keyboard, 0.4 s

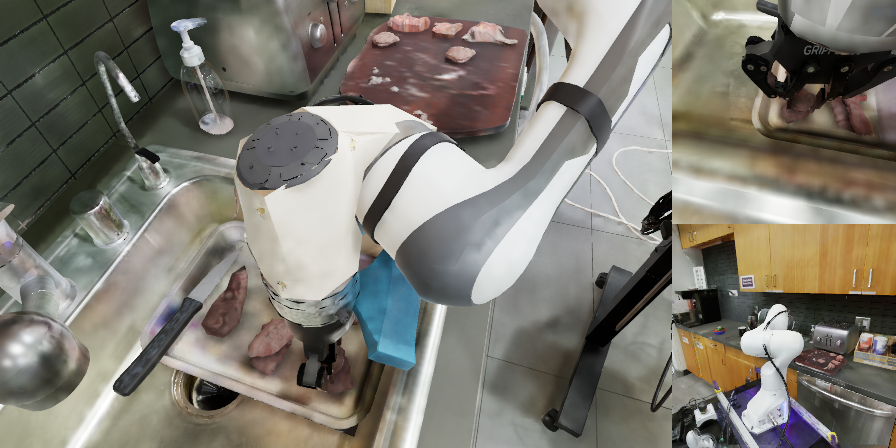R -43 519 201, 0 100 -3, 20 3 98, 45. Camera 422, -5 78 63, 100 7 0

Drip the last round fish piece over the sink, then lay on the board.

> a1 r58 w7 x40
